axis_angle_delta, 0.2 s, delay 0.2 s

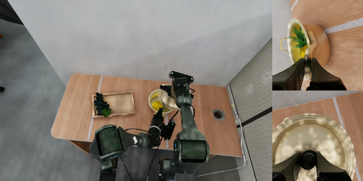R 350 -158 176, 35 -10 -93, -24 -97 1, 22. L 255 -93 87, 79 -22 -57, -56 11 -82, 11. Camera -90 25 931, 50 3 -86, 10 -99 3

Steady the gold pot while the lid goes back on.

right position: 1.7 3.6 -4.2; rotation: 0.45 -0.89 -0.05 0.5; gripper: 0.5
left position: 0.0 0.0 0.0; rotation: 0.17 -0.66 -0.73 0.1; gripper: 0.0
